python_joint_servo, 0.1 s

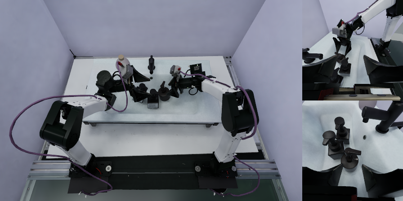R joints 12 109 73 -13 -53 -45, 413 -89 104, 21 88 -43, 97 -22 4, 61. L joints -21 98 51 58 65 -14, 336 22 235, 12 -99 11, -99 -11 8, 91. Camera -112 12 854, 51 0 -86, 0 -100 0
right.servo_j([0.212, 1.911, 1.271, -0.231, -0.930, -0.792])
right.gripper.move(0.061)
left.servo_j([-0.361, 1.704, 0.882, 1.017, 1.126, -0.247])
left.gripper.move(0.091)

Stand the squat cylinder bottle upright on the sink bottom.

right.servo_j([0.135, 1.812, 1.340, -0.569, -1.061, -0.892])
right.gripper.move(0.062)
left.gripper.move(0.090)
